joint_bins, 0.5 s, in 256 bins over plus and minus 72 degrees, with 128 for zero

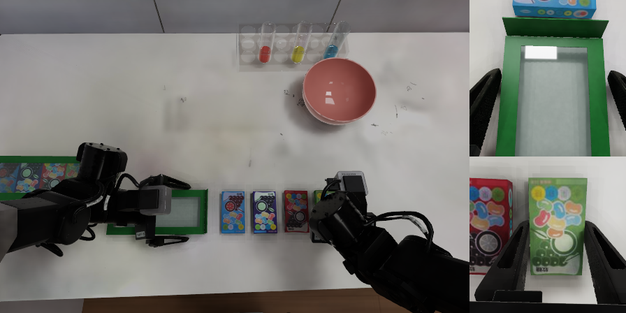R joints 42 102 -37 0 -21 38, 259 -173 18, 48 0 -88, -1 -100 0, 45. L joints -18 113 -41 -6 -47 62, 265 114 22, 0 -79 -62, -100 0 0, 97. Camera 183 14 622, 30 -1 -95, -2 -100 0

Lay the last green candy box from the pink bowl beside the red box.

128 128 128 127 128 128 109 128 129 128 128 128 129 253
